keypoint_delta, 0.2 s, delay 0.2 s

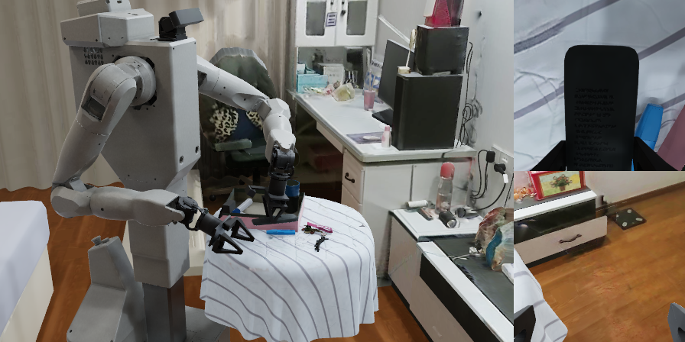R -36 758 1439, 87 36 -34, -36 0 -93, 89. L 49 783 1683, -17 98 -5, -22 1 98, 43. Camera 876, 0 34 94, 100 0 0

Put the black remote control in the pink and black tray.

R500500500500501500500500500 L494489531507499455492500539
